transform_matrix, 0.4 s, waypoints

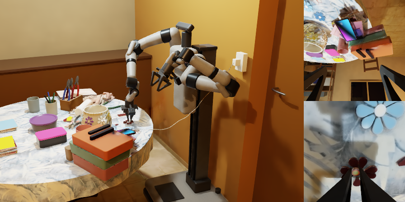R 339 -54 24, 2 1 -100, 99 -11 2, 13. L 277 262 333, 59 1 -81, -3 100 -1, 89. Camera 797 1715 816, -31 -89 -34, -95 33 0
right matrix: 0.109 0.994 0.018 0.339 0.994 -0.109 0.007 -0.054 0.009 0.018 -1.000 0.024; gripper: 0.013
left matrix: -0.804 -0.032 0.593 0.277 -0.035 0.999 0.007 0.262 -0.593 -0.015 -0.805 0.333; gripper: 0.089

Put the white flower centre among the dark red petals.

right matrix: 0.110 0.994 0.016 0.341 0.994 -0.110 0.004 -0.067 0.006 0.015 -1.000 0.022; gripper: 0.008
